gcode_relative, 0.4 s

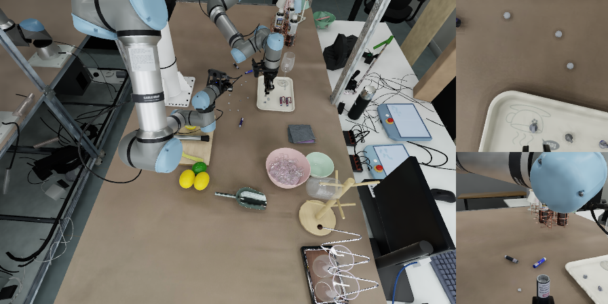R 348 -100 174, 34 88 -35, 93 -36 0, 12. L 575 -67 91, 0 0 -100, -20 98 0, 17. Camera 417 -1132 1011, -3 57 -82, 100 6 0

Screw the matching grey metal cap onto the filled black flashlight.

T1 G91 G1 X0.0 Y0.0 Z0.0 A0.0 B0.0 C0.0 S0.3
T2 G91 G1 X-0.1 Y0.0 Z-13.1 A0.0 B0.0 C0.0 S17.1
